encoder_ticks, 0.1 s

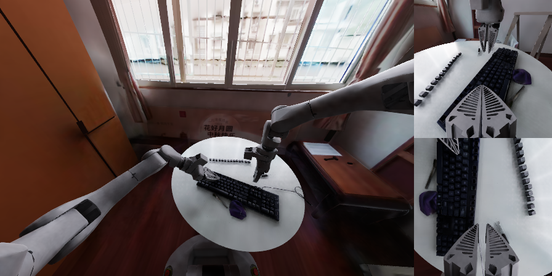R joints 66 -44 -142 -106 72 -50 22, 465 -259 53, 1 0 -100, 93 -37 1, 21. L joints 27 40 38 -100 -11 27 -59, 475 -38 45, 7 -77 -63, -100 -8 -1, 0. Base. Camera 51 26 633, 82 -1 -57, -1 -100 0
2800,1551,430,842,2871,1479,2302,21,2357,2500,2483,906,1918,2357,1379,0,0,0,2048

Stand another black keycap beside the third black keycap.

2804,1518,438,787,2933,1440,2230,21,2357,2500,2485,908,1919,2363,1378,0,0,0,2048
